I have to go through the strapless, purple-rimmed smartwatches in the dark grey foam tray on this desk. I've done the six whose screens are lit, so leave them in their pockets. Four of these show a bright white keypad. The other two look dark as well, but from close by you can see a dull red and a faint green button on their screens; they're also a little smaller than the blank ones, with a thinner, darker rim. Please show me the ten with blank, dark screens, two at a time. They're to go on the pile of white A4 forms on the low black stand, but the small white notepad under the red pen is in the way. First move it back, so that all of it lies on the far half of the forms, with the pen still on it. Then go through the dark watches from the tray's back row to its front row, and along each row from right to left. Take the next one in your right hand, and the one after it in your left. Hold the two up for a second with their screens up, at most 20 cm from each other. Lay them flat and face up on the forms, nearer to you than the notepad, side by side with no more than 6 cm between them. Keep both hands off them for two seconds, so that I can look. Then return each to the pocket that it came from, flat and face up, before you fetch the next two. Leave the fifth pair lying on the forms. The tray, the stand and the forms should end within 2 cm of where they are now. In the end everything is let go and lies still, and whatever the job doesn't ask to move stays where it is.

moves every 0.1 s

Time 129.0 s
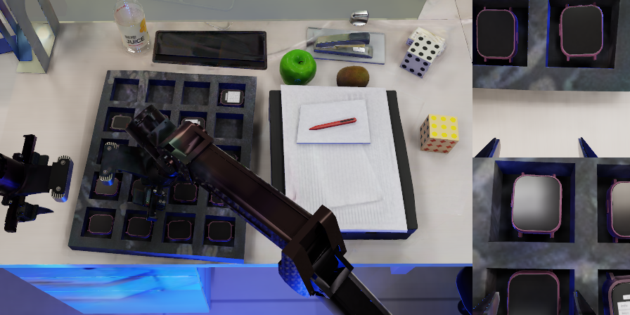C564 R450722341452587506506496600049 L413713333535594507494510401050

R502507500500501498492
R502506500500501498495
R501497500501501499500
R501489500501500500500
R505480497502500500500
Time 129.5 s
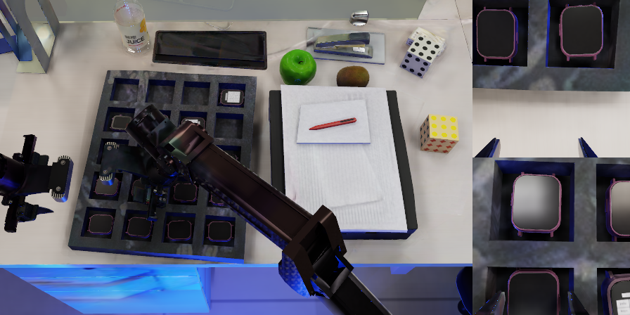C564 R450721341452588506506496600043 L413713333535594507494510401050

R509474495502501501500
R519481489502501498508
R527492485501501495508
R532501483500501493505
R532503483501501493500
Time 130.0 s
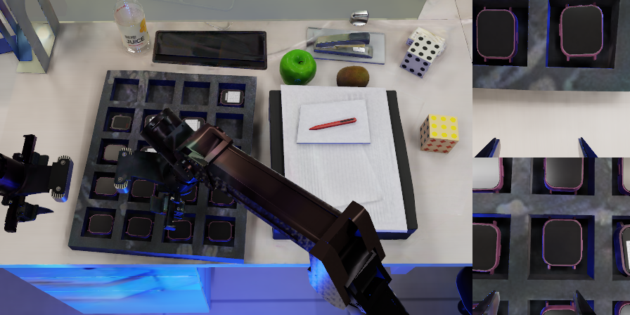C564 R462714334457590506506496600050 L413713333535594507494510401050

R532502484501501493500
R532502484501501493500
R533503483500501492500
R530503485500501493500
R522503490500501494500
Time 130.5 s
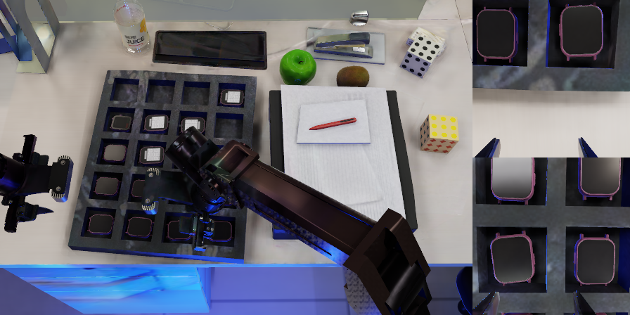C564 R476714325466594506506496600050 L413713333535594507494510401050

R518503492500501495500
R518504492500501495500
R517504492500500495500
R514503494500500496500
R512503495500500496500
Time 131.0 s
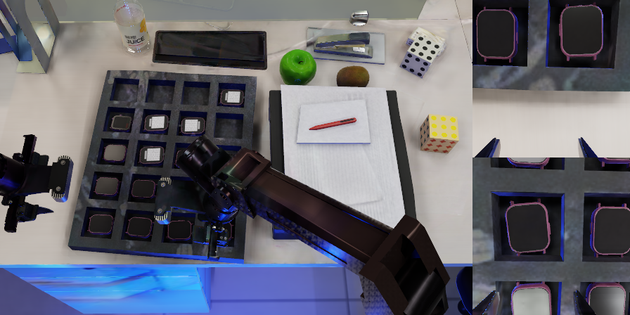C564 R482714321470595506506496600050 L413713333535594507494510401050

R511504496500501497500
R511504496500501497500
R510503496500501497500
R509503497500501497500
R508503498500501497500
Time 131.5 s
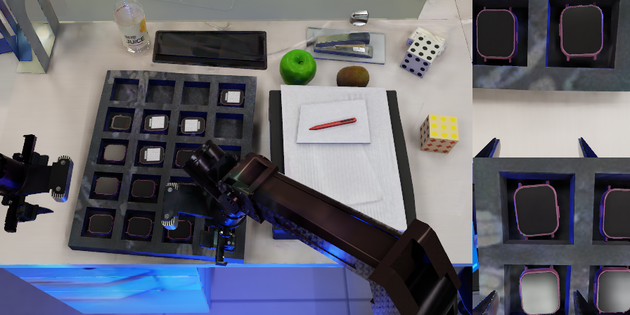C564 R486714319472596506506496600050 L413713333535594507494510401050

R506503499
R505503500
R504503500
R504503500
R504503500
R504503500
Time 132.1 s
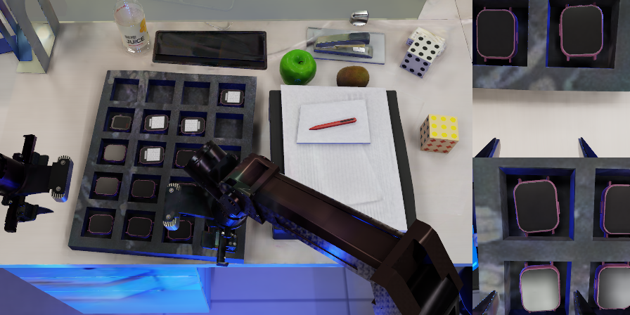C564 R486714319472596506506496600050 L413713333535594507494510401050

R503503499
R502502499
hold
hold
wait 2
R503506501499499499493
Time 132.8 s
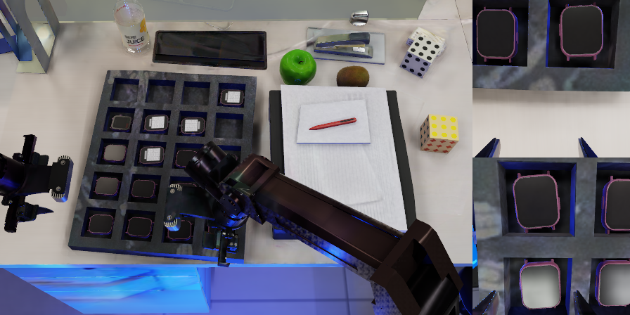C564 R487714319474596506506496600049 L413713333535594507494510401050

R505510502499498498493 L500500500500500499500
R505518502498498497500
R503522501497499497500
R501520501497499497500
R499515501498499498500
